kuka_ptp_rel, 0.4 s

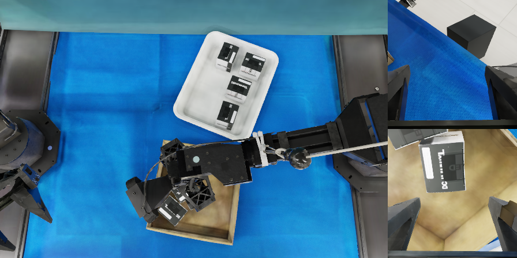R joints 10 30 -15 1 75 -24, -84 18 110, 1 2 -100, 84 54 2, 65. L joints -50 -55 59 0 30 0, -198 298 246, -63 -54 -56, -65 76 -1, 70. Camera -161 6 800, 28 0 -96, 2 -100 1

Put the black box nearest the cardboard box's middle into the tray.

R: PTP_REL {A1 0.76, A2 2.19, A3 -1.38, A4 0.15, A5 -0.47, A6 -1.41}
R: GRIP(66.4)
